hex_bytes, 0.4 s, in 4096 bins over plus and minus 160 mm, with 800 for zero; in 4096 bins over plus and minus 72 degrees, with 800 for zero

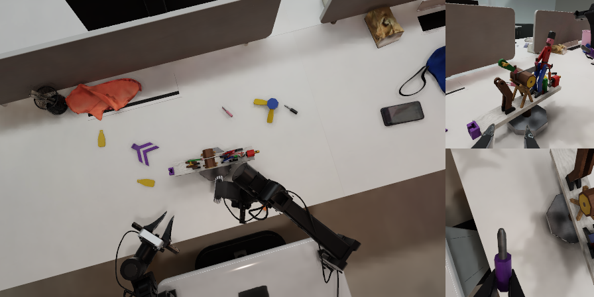R 29 1115 29, -46 88 -7, 9 12 99, 11. L -174 1143 -36, 51 3 86, 86 -1 -51, 24. Camera 1353, 0 99 16, 100 0 0

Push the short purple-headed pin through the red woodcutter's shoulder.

A6BBD464577FA31564FFF800800800800800800B72
